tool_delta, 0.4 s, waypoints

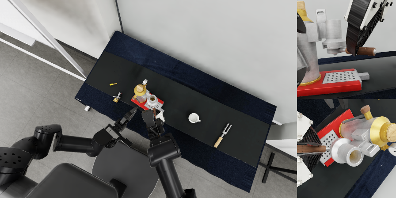R 32 1064 189, 1 82 58, 95 -19 25, 18. L -80 1056 205, 66 16 74, -14 99 -8, 61. Camera 1174, -1 97 25, 100 1 0

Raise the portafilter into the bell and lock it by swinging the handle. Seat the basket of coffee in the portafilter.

R500520505516506474482 L500500500500500500501
